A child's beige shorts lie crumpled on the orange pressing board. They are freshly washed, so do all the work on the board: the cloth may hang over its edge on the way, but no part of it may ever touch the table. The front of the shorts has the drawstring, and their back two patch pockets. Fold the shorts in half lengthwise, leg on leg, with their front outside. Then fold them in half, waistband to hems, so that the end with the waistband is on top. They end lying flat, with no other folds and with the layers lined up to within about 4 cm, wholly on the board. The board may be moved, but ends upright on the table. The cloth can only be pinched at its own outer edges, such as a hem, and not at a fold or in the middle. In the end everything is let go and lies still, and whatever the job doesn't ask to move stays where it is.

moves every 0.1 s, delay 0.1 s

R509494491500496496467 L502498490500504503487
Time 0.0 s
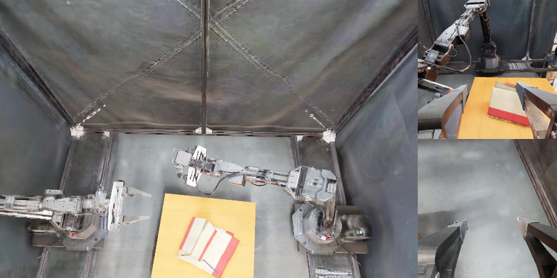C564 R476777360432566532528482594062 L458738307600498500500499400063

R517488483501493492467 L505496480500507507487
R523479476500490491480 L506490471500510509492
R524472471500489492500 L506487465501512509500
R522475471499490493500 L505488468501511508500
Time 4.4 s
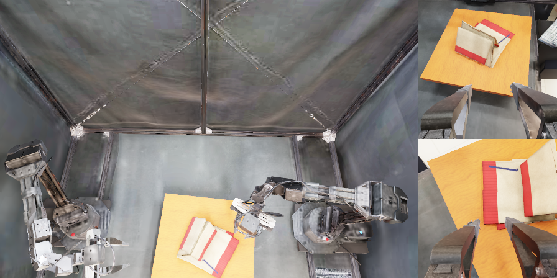C564 R531762288466576445414499551030 L445740271581558513515501401050

R500501498
hold
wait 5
R499511497
R498521493501499500500
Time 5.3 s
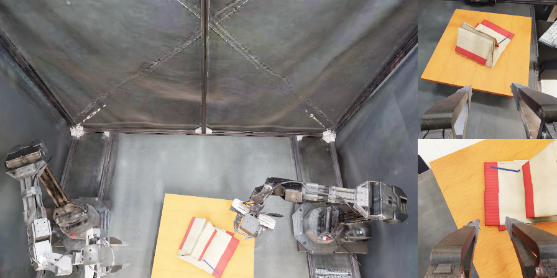C564 R531764288467576444414499551030 L445739271581557513515501401050

R497531489
R497531489
R498522492
R498519495
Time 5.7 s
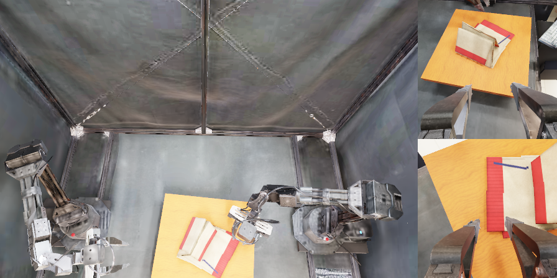C564 R530773284467577445413499550030 L445739271581557513515501401050

R499519496
R499518497
R499514498
R500512499
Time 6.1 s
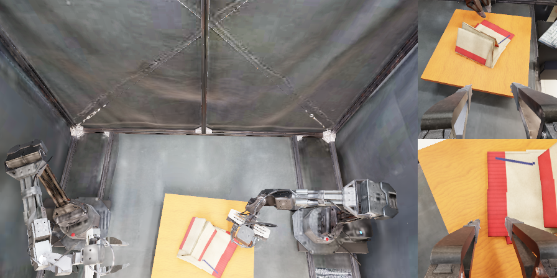C564 R530779283467577445413499550030 L445739271581557513515501401050

R500510500
R501509499
R501509500
R501509500
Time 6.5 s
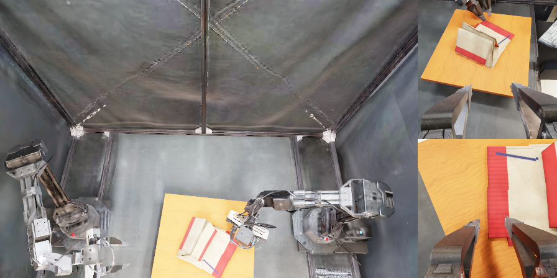C564 R530783283467576445413499550030 L445739271581557513515501401050

R501508500
R501505500
R500502500
hold
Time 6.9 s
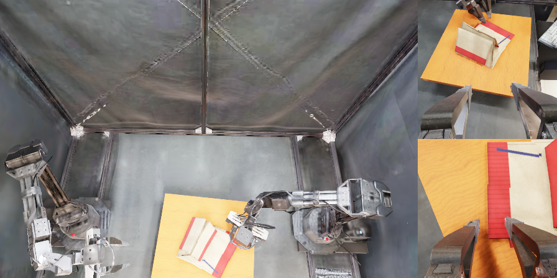C564 R530785283467576445414499550030 L445739271581557513515501401050

hold
hold
hold
hold
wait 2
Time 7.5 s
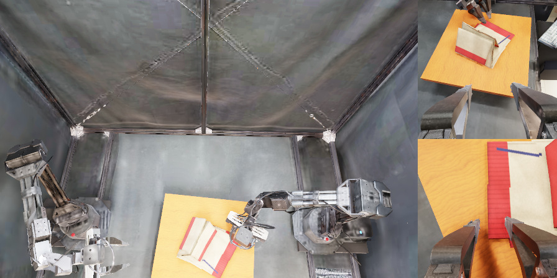C564 R530785283467577445414499550030 L445739271581557513515501401050

hold
hold
hold
R500500500500499500470
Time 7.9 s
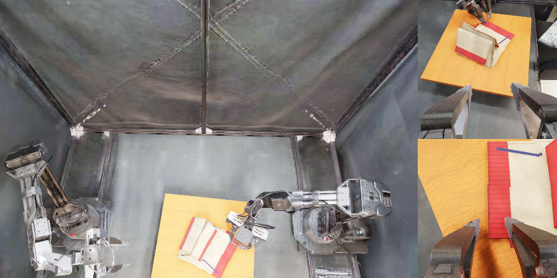C564 R530785283467577445414499550030 L445739271581557513515501401050

R500500500500499500470
R500499500500500500484
R499500501500500500489
R500500500500500500489
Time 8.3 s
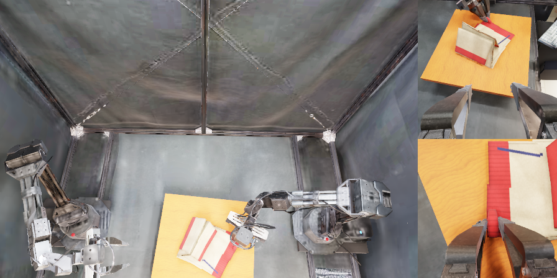C564 R530785283467577445413499550011 L445739271581557513515501401050

R499499500500500500489
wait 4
R498488500498502495490
R496477500495503491490
R493466500493505487490
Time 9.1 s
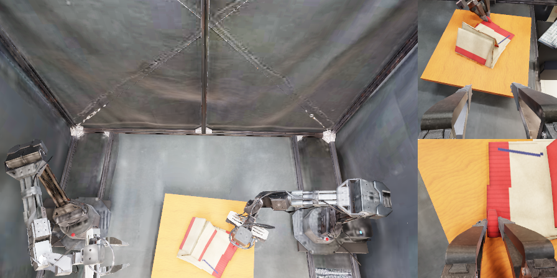C564 R530782282471577443414506551011 L445739271581557513515501401050

R492460502492507485490
R493471503495506490490
R492471504495507490490
R490467504494511487490
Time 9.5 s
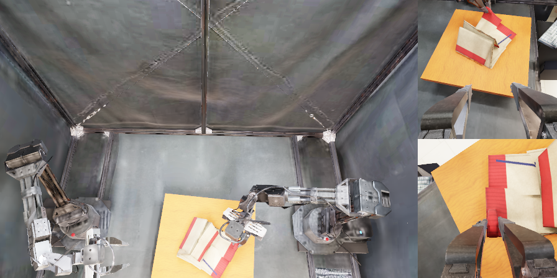C564 R528771282479576438421524556011 L445739271581557513515501401050

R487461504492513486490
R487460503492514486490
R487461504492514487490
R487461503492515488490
